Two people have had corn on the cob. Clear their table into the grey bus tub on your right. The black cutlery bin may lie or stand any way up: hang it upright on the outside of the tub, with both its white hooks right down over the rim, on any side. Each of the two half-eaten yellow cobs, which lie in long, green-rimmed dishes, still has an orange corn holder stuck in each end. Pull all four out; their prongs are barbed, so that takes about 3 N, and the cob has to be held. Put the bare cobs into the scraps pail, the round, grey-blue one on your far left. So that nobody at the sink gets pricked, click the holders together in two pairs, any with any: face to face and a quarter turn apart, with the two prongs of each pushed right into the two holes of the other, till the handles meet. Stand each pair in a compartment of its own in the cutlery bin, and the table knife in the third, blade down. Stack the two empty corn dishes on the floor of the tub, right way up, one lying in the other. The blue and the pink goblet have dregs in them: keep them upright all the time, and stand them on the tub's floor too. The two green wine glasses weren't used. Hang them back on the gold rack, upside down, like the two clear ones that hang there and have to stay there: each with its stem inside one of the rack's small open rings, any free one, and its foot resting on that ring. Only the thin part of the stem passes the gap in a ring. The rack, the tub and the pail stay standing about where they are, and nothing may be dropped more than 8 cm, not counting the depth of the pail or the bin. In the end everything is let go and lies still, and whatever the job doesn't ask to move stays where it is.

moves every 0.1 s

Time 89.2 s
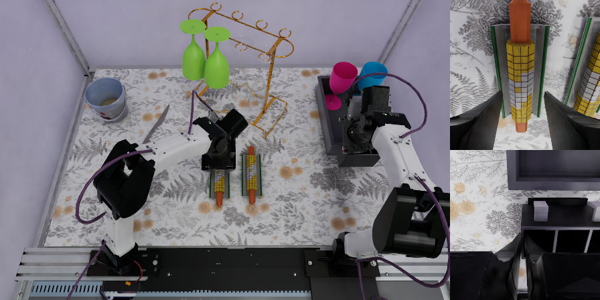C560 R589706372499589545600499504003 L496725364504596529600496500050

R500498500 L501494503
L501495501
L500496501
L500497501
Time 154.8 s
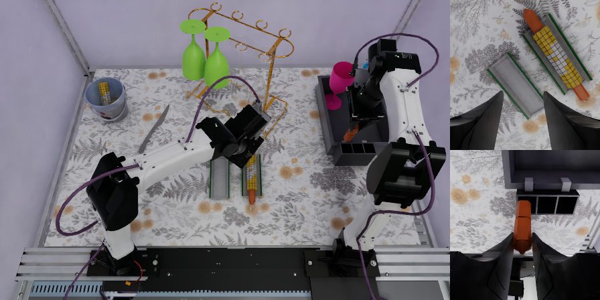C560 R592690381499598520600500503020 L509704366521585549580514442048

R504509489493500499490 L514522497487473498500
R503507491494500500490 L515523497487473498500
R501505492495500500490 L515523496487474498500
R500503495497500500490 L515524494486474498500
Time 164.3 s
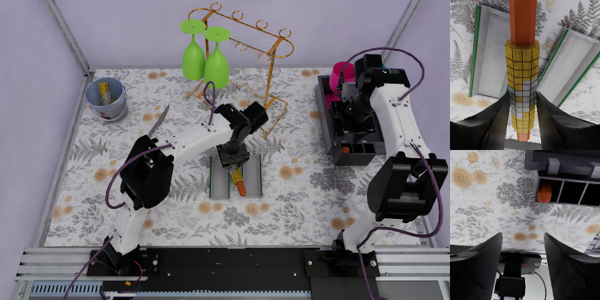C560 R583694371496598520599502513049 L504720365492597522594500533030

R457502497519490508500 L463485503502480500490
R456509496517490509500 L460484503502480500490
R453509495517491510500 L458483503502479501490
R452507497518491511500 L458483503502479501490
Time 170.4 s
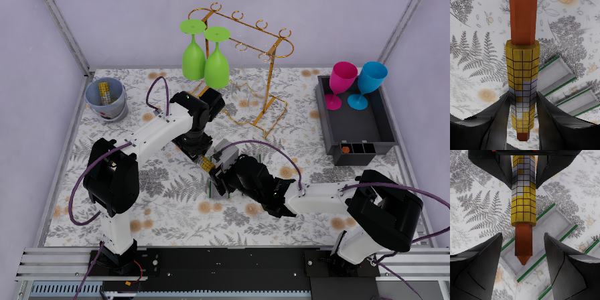C560 R491711355430538560565499576049 L478712367481597517566500575030

hold
hold
hold
hold
R500500501500500500484
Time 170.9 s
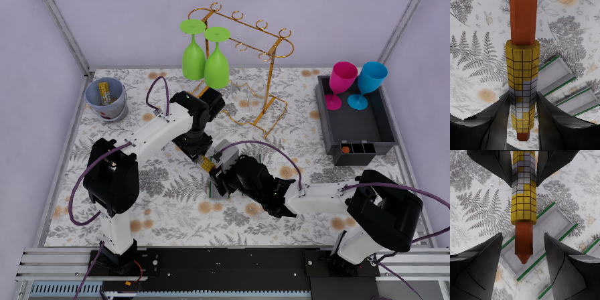C560 R491712355430538560565499576047 L478712367481597517566499575030

R499500501500499500484
R499501502500499500489
R498501501
R498501502
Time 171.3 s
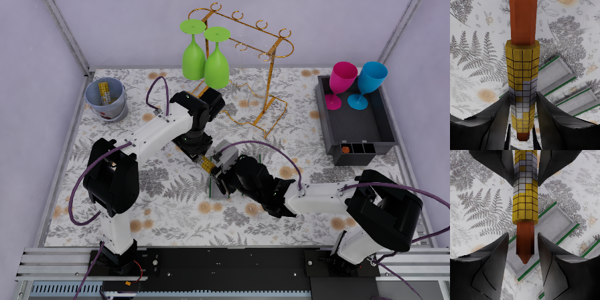C560 R491712355430539560564499577033 L478712367481597517566499575030

R499501502
R499499502
R499499502
R499498502
R499498502
R499498502
R499498502
R499498502
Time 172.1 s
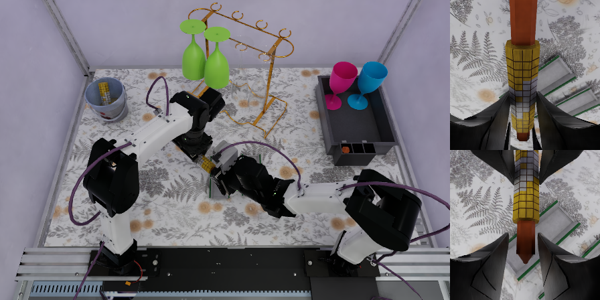C560 R491713355430540559564499577033 L478712367481597517566499575030

R499497502
R499497502
R499496502
R498497502
R499497501
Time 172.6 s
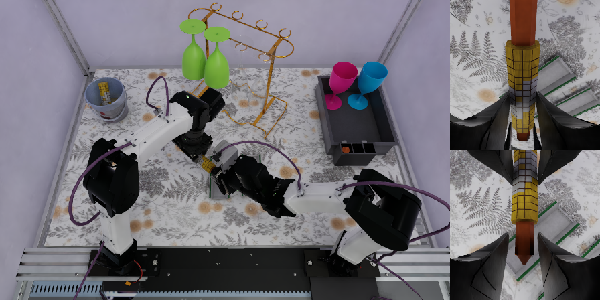C560 R491713355430539559564499577033 L478712367481597517566499575030

R499498501
R499498500
R499498500
R499498500
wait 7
R499499500500500500466
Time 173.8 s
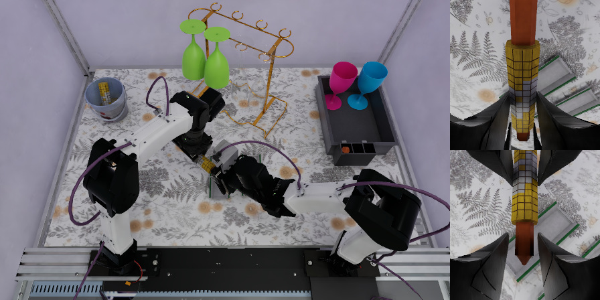C560 R491713355430539559564499577033 L478712367481597517566499575030

R499499500500500500466
R499499500500500500478
R499499500500500500480
R499499500500500500480
R499499500500500500480
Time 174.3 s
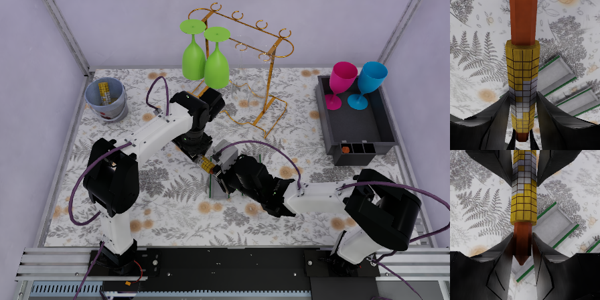C560 R491713355430539559564499577020 L478712367481597517566500575030

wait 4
R501499499 L498499501
R503499498 L497499503501499501490
R506499495 L493499506502498503490
R510500493 L489498509504498504490
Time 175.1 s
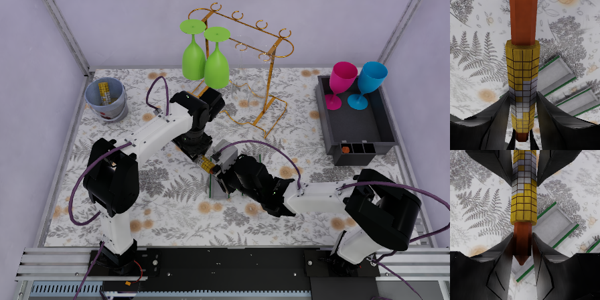C560 R491712355430539560564498577020 L478711368481597517566500575030

R514500490 L488498511504498505490
R517501486 L486499511505497506490
R519501484 L486499511504497506490
R517502484 L486500509504497506490
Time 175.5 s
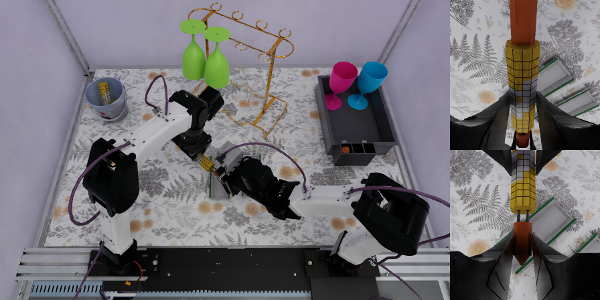C560 R494712353430538560564498577020 L477711369480596518566499575030

R514502487 L488501507503498505490
R514504488 L490501505502499505490
R515509488 L492502504502499504490
R516512487 L493502503501499504490
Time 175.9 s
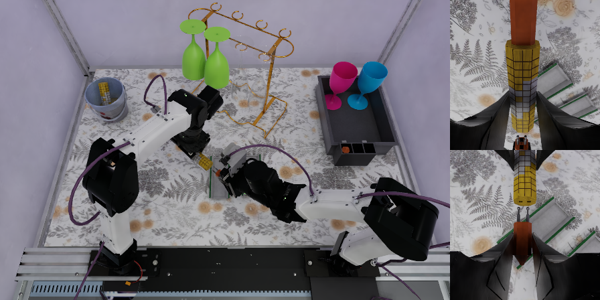C560 R496709351428536560564499577019 L475711370478596520565499576030

R514511489 L494502503501499503490
R514511490498501498490 L495502501
R514511491498501498490 L497502501
R513512491498501497490 L499502500
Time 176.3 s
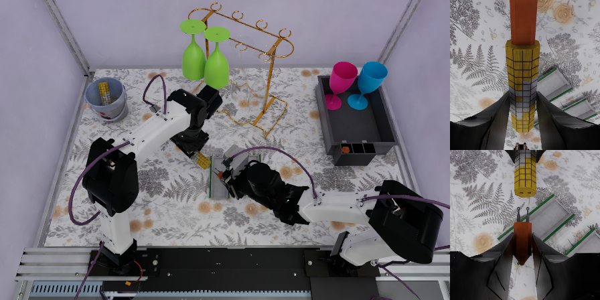C560 R497709350428536560563499577019 L474711370476595521565500576030

R512511492498501497490 L500502499
R510511493498501497490 L500502498
R510512493498501497490
R510513493498501497490
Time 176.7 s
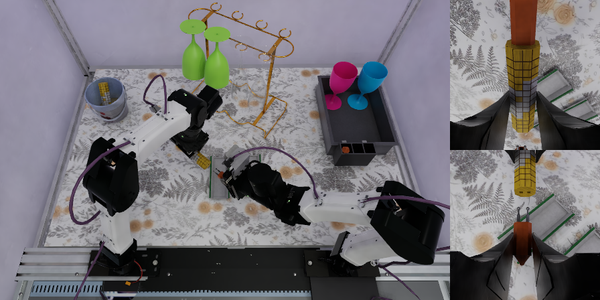C560 R497709350428536560563499577019 L474711371476595520565500576030

R510512493498501497490
R509511494498501497490
R506506497
R503503499
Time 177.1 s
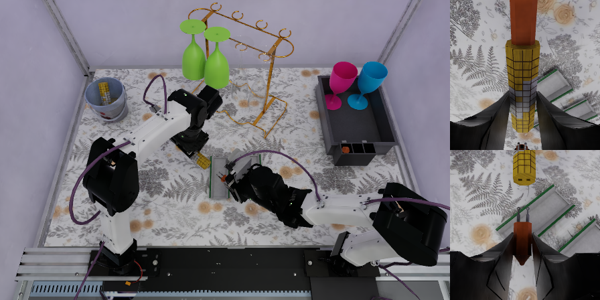C560 R500712349429538559564498577019 L474711371476595520565500576030

R501502500
hold
hold
hold
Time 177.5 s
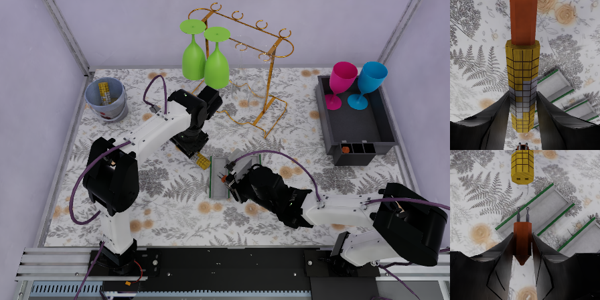C560 R500712348430539560564498577019 L474711370475595520564501576030

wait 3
R494503497 L501499500500503499490
R487505494 L501499500501505499490
R475510489499499500490 L501498500501511499490
R464512488499499500490 L501496501501515499490
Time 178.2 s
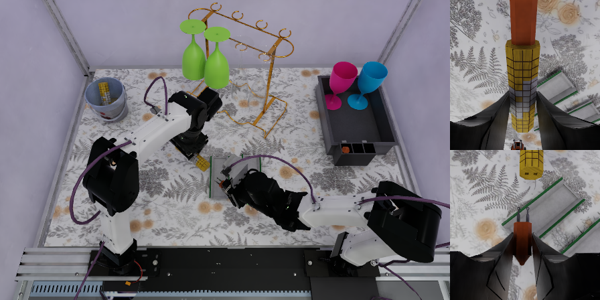C560 R497717344430543557562498578019 L473713370475595520567502574030

R459507490499500502490 L501493502502518498490
R453499492500500505490 L502490502503520497490
R452496493501501506490 L502489502504522497490
R453498493501501506490 L502488503504522497490
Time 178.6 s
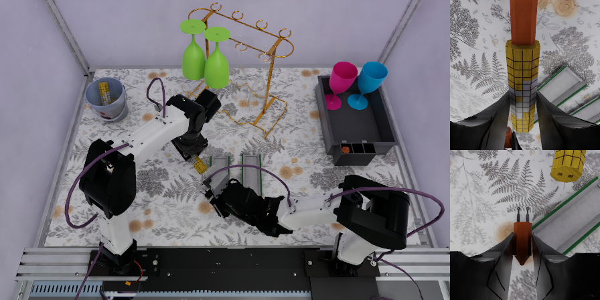C560 R488721339430545555560498580019 L473713369478595523576502565030

R460504495501502505490 L502489504504525496490
R466507497501502505490 L502490504504528496490
R477510502501502505490 L502490504504530496490
R483510504502502505490 L503488505504532496490
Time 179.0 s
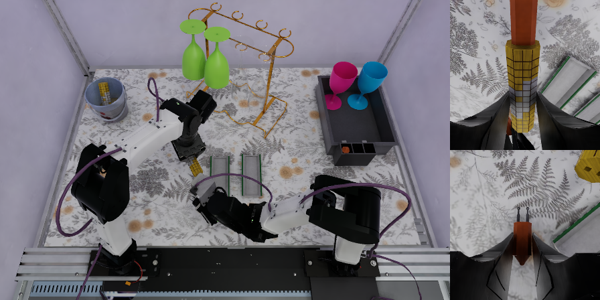C560 R479728336430547554560498580019 L472713368486595527590501544030

R487507506502502506490 L505488506505533496490
R488505505502502506490 L504489506505533496490
R490504504502501506490 L504489505505533496490
R492505503502501505490 L505489506505534495490
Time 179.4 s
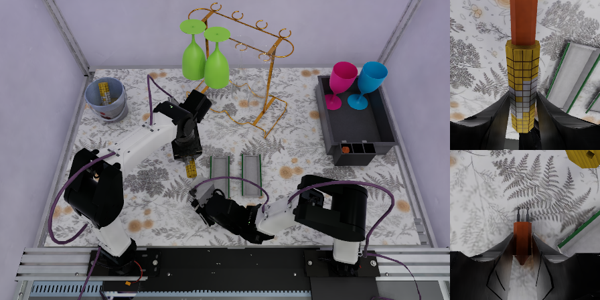C560 R477731337429545555561499579019 L472713368495595530598500518030

R494504503501501504490 L506488507506534495490
R496504502 L506488507506534495490
R497503502501500502521 L506488507506534495490
R497502501501500502521 L506488506506534495490
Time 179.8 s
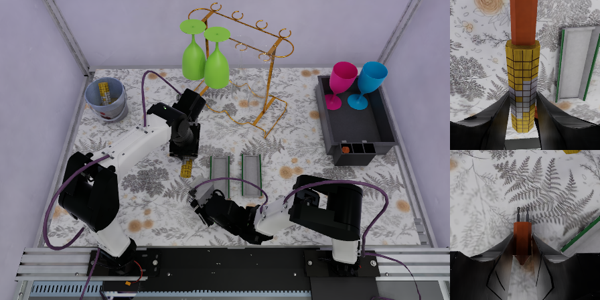C560 R476732337428543555561500579029 L471712367505595530599498490030

R498502501501500501520 L506488506506534494490
R499503501 L506488506507535494490
R499504501 L507488506507535494490
R499504501 L507488506507535494490
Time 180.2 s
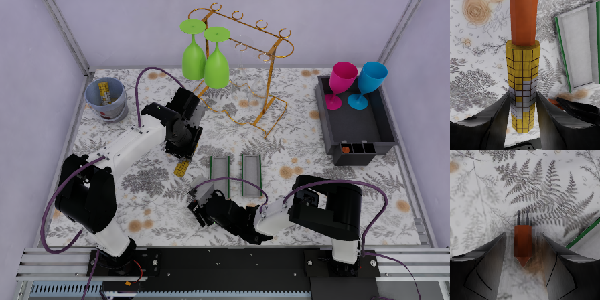C560 R476732337428542555561500579039 L470712367515595528593496463030

R500503501 L508488506507535494490
R500500501 L508488505507535493490
R501495500 L508487505507535493490
R501492500 L508487504507535493490
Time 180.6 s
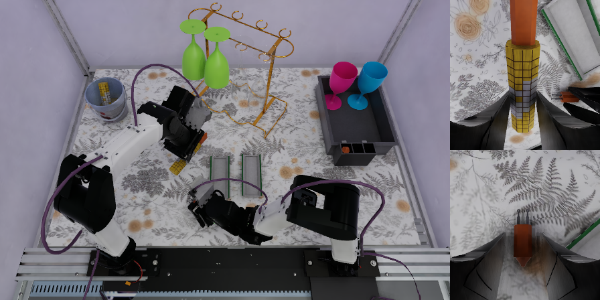C560 R476733337428543555561500579039 L470712367524594523579495439030

R502488499 L508487503506535493490
R503483498 L507487502506535494490
R505478498 L507487501505535494490
R506473498 L508486502505535494490
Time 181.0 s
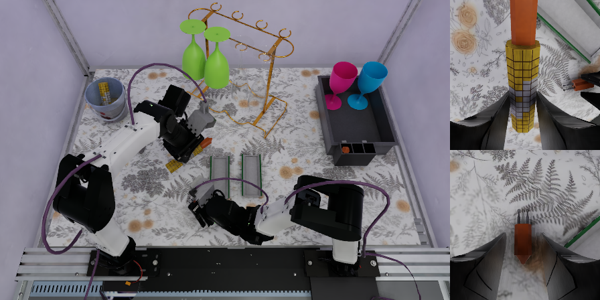C560 R476730337428542555561500579039 L469711366531593517559495419030

R510472500502500502510 L509485503505535493490
R514473502503499503510 L509487504504535493490
R520475506505498504507 L509490503503535493490
R523472510507498506500 L508492502502535493490
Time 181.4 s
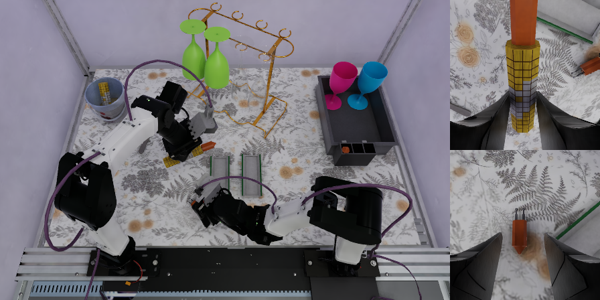C560 R481725336427539556561500580049 L468710367537593509533496406030

R523466515509496510500 L508492501502535493490
R523459518511495513500 L508490500502535493490
R521456518512494515500 L509490500502535493490
R520454516512493516500 L508491499502534493490
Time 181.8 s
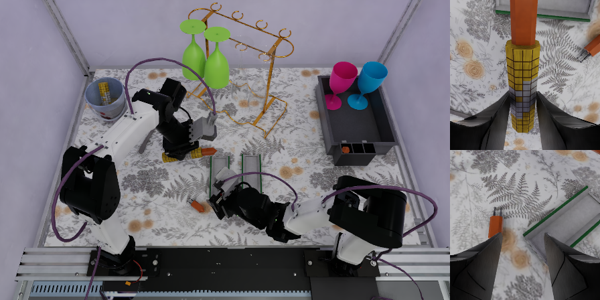C560 R489720341425531558561500580049 L468709367538592500508497400030

R518455514513492516500 L508491498501534493490
R517456513513492515500 L507492497501534493490
R514460510512492513500 L507491497500534492490
R511463508511492512500 L507492496500533492490
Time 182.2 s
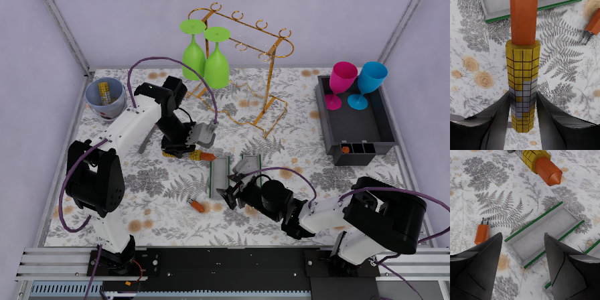C560 R497711347420516558559500581049 L467709368537592490475499403030

R506469504509493510500 L507492496499532492490
R503475502508494507500 L507492495499531492490
R496481502506495505500 L507492494499526493490
R492483504505496504500 L507492494498521493490
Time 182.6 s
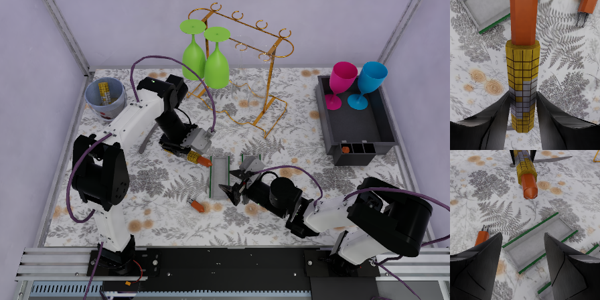C560 R498707348418509556556501583049 L467708368534592481451500413030

R483484511505497503500 L506493494498514493490
R476486517504497503500 L507493496498509494490
R474486519504498503500 L507494496497505494490
R476484518504498503500 L507494497497503494490
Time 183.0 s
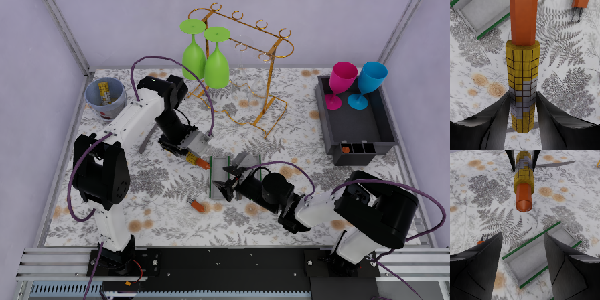C560 R493707351417508555555500583049 L467708368534592479445501417030

R480483515504498503500 L507494497497502495490
R482483514504498503500 L507494498497502495490
R484486513504498502500 L507495498497501495490
R487489511504498502500 L505497497498501496490
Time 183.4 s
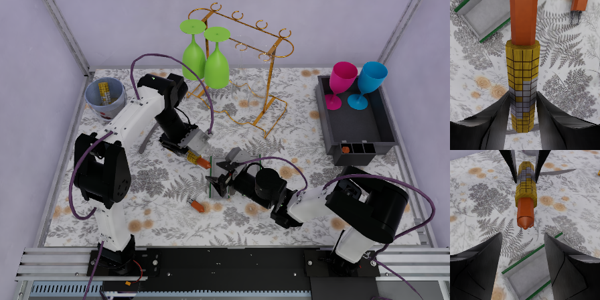C560 R488705354417506555555500583049 L468707368536590477443501418030

R488490511503498502500 L503499497498500497490
R489488511504499502500 L501499498
R488486511504499502500
R488485511504499502500
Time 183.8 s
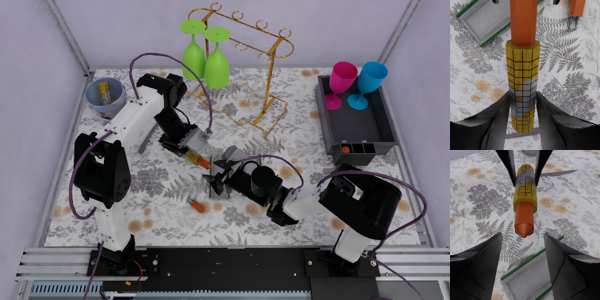C560 R486706355417507555555500583049 L469706367538589475443501418030

R490486509504498502500
R493489507503498502500
R495490506503498501500
R496490506503499501500
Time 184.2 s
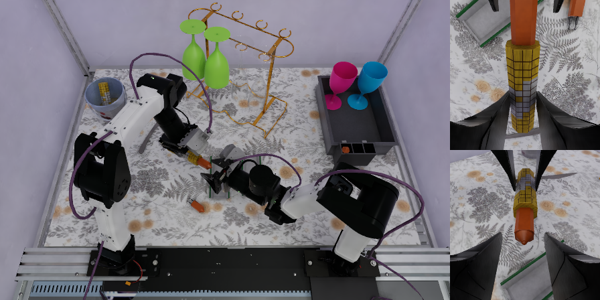C560 R485705356417506555555500583049 L469706367538589475443501418030

R496489506503499501500
R496489506503499502500
R496490505502499501500
R498494503
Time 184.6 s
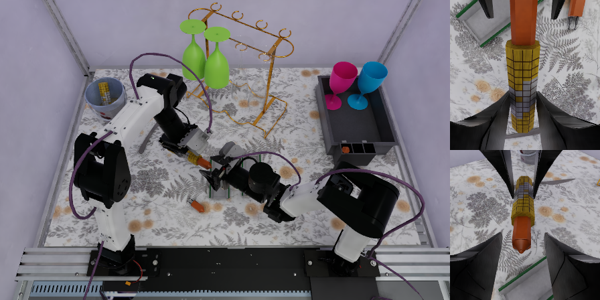C560 R484702357417503555555499584049 L469706367538589475443501418030

R498498500
hold
R500502499
hold
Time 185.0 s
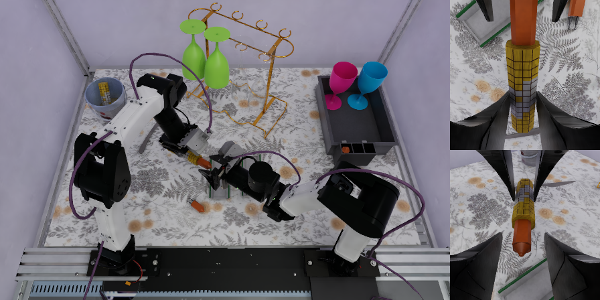C560 R484702357416503554554499584049 L469706367538589475443501418030

hold
hold
hold
hold
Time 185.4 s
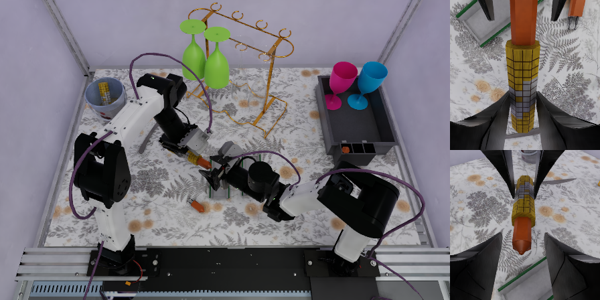C560 R484703357416504554554499584049 L469706367538589475443501418030

R500497500
R500497500
R500498500501500501460
R500498500501500501460
R500498500501500501461
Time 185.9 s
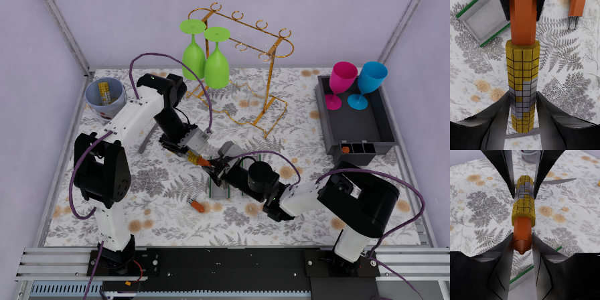C560 R484703357416504554554499584019 L469706367538589475443501418030

R500498500501500501481
R500498500501500501481
R500498500501500501481
R500498500
R500498500
R500498499
R500498500
R501498499 L498501502501500501490
R503497498 L497501503502500502490
R506496495 L493503506503500504490
R510495493 L489504509504499505490
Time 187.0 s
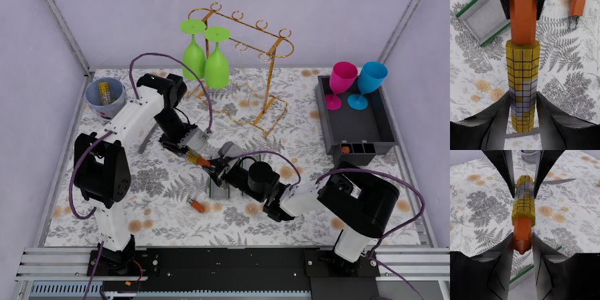C560 R484703357416504554554498584020 L469706367538589475443501418030

R513494490 L487504510504499506490
R516494488 L486505511505499507490
R515493489 L489504508503499505490
R514494490 L494503505502500503490
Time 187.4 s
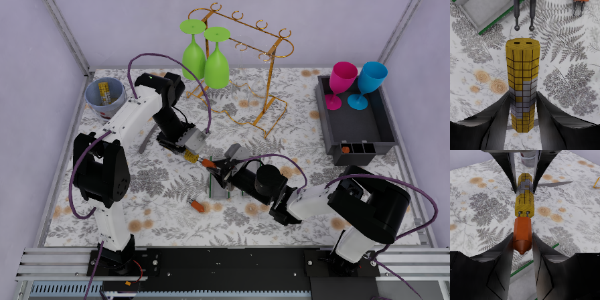C560 R487700355416502554554498584020 L466707369534592479444502417030

R512501492 L497502502
R511506491497500497490 L499502501
R511508492497500497490 L499502501
R511510491497499496490
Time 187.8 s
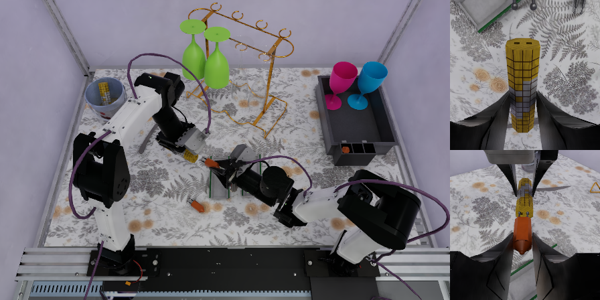C560 R490697353416498554554498584020 L465707370533592479444502417030

R510512493496500496490
R508513493496500495490
R508514494496500495490
R507515495496500495490
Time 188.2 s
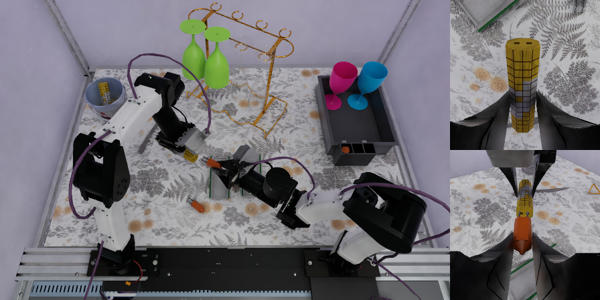C560 R491695353416497554554498584020 L465707370533592480444502417030

R506516495495500495490
R505517495495500494490
R505517496495500495490
R505517496495500495490
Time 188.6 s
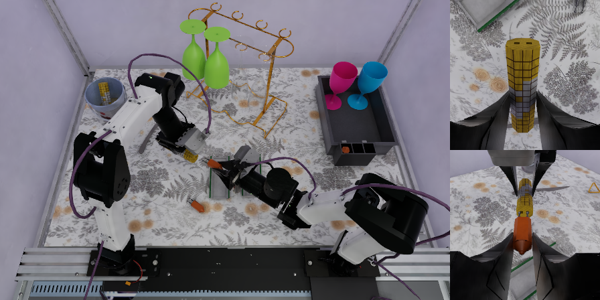C560 R492696352416498554554498584020 L465708370533592479444501417030

R504515497496500495490
R503511498497500496490
R501506499
R500502499
